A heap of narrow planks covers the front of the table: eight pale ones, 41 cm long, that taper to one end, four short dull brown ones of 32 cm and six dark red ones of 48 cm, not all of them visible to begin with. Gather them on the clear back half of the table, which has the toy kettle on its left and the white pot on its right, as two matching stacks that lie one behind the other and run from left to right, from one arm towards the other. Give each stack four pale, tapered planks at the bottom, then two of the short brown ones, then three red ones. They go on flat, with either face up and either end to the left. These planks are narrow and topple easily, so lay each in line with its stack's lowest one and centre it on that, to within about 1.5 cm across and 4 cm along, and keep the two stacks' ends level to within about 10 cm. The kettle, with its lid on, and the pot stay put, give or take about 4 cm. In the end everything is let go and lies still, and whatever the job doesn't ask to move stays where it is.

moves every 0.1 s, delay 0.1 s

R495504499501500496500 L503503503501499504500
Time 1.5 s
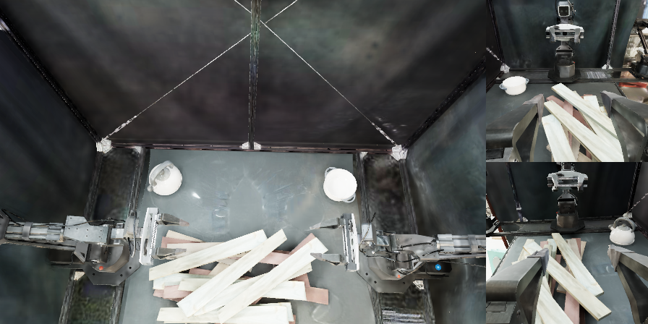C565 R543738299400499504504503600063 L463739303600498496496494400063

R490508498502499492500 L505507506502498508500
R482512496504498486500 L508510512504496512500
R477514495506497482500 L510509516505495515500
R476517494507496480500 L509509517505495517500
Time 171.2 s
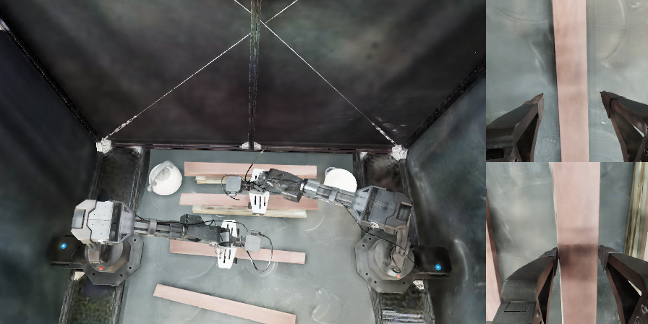C565 R505791344473596500507502600042 L492807305528596498490501401062

R503510499 L494515499
R503508499 L494512500
R503508499 L493512500
R503509499 L493513500
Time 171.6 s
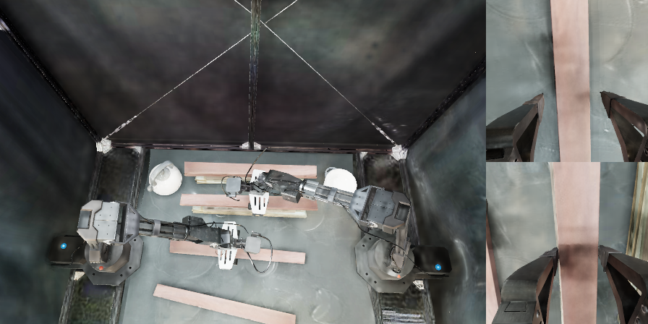C565 R505793344473596500507502600042 L492812305528596498490501401062

R503509499 L493513500
R504509499 L493513501
R504509498 L493513500
R504508498 L493510500
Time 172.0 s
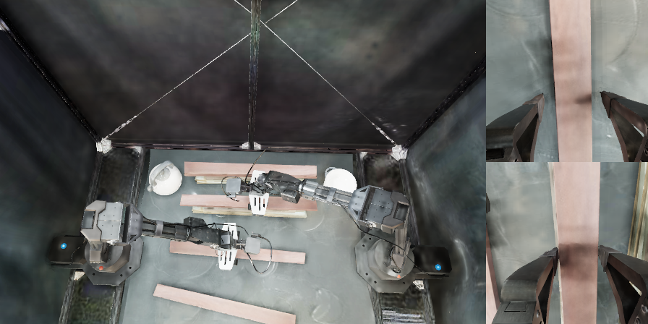C565 R505795344473596500507502600042 L492815305528596498490501400062

R504506499 L493507500
R504505500 L493505500
R504505499 L493504500
R504505499 L495503500
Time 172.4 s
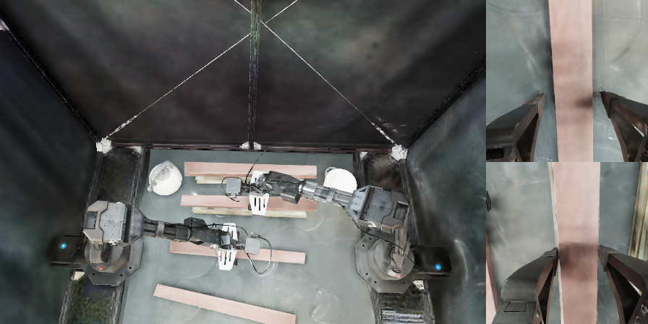C565 R505796344474596500506502600042 L491816305527596498490501400062

R502503499 L497502500
R501502500 L498501500
R501502500
hold
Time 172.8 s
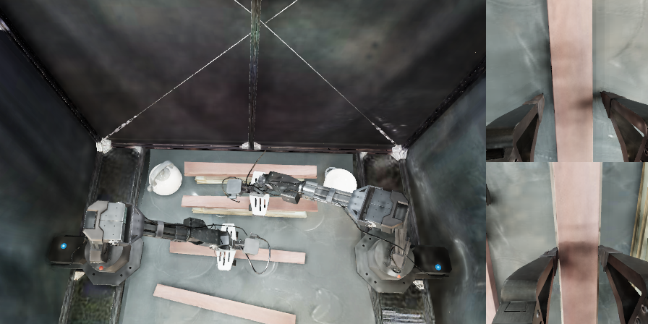C565 R506796344474597500506502600042 L490817305526596498490500400062

hold
hold
R501501500500499500522 L501499500501501500467
R501500500500499500522 L501499500501501500467
R500500500500499500515 L500499500500500500479
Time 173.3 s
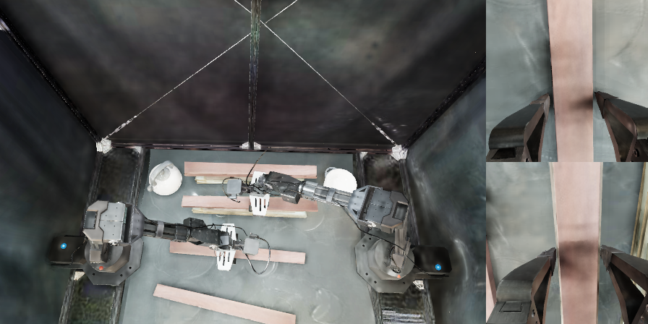C565 R506797344474597499506502600054 L490817305526596498490501401046

L500499500500500500489
L500499500500500500489
L500499500500500500489
hold
R500486499
R502474498
